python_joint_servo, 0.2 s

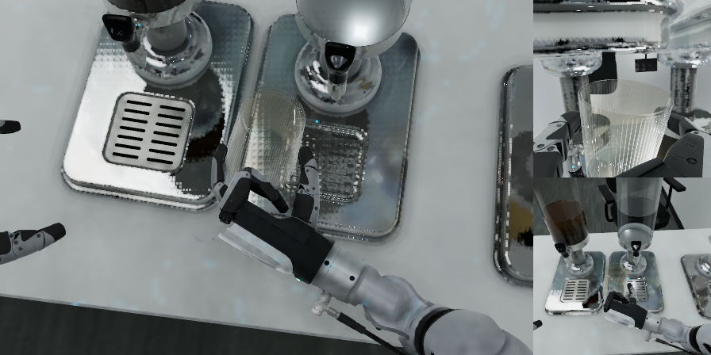R joints -44 -22 119 50 -113 73 -5, 345 40 88, 99 14 -8, -14 99 5, 82, tips 12 86 174, 11 189 178, -1 112 104, -22 117 102, -41 127 102. L joints 46 19 34 -32 18 -13 -9, 237 260 189, 60 -60 -52, 80 49 35, 96, tips 13 82 167, 16 200 176, 17 111 102, 38 117 97, 57 126 94. Camera 57 -13 809, 34 6 -94, 17 -99 0
right.servo_j([-0.761, -0.383, 2.078, 0.867, -1.973, 1.266, -0.082])
right.gripper.move(0.082)
right.move_thumb(0.012, 0.086, 0.174)
right.move_index(0.011, 0.189, 0.178)
right.move_middle(-0.001, 0.112, 0.104)
right.move_ring(-0.022, 0.117, 0.102)
right.move_little(-0.041, 0.127, 0.102)
left.servo_j([0.802, 0.329, 0.599, -0.554, 0.321, -0.230, -0.151])
left.gripper.move(0.096)
left.move_thumb(0.013, 0.082, 0.167)
left.move_index(0.016, 0.200, 0.176)
left.move_middle(0.017, 0.111, 0.102)
left.move_ring(0.038, 0.117, 0.097)
left.move_little(0.057, 0.126, 0.094)

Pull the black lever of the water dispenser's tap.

right.servo_j([-0.739, -0.465, 2.223, 0.990, -1.973, 1.359, -0.024])
right.gripper.move(0.058)
